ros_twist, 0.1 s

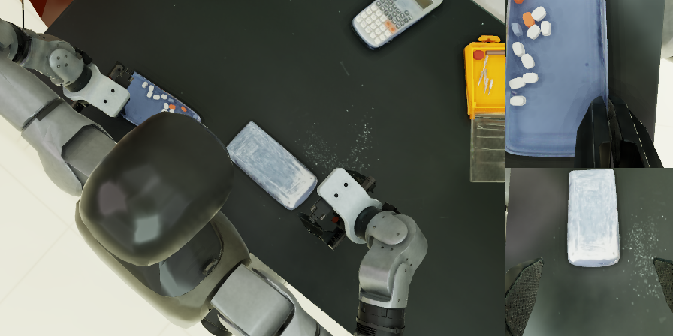R 185 -114 101, 1 70 -72, 100 -3 -2, 81. L 84 233 15, 6 -50 -86, -99 -13 1, 1. Camera 25 -114 1053, 13 11 -99, 65 -76 0

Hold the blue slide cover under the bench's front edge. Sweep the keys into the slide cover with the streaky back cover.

right_twist: {linear: {x: 0.000, y: 0.000, z: 0.000}, angular: {x: 0.00, y: 0.00, z: 0.00}}
right_gripper: {position: 0.082}
left_twist: {linear: {x: 0.000, y: 0.004, z: 0.005}, angular: {x: 0.01, y: -0.02, z: 0.01}}
left_gripper: {position: 0.016}
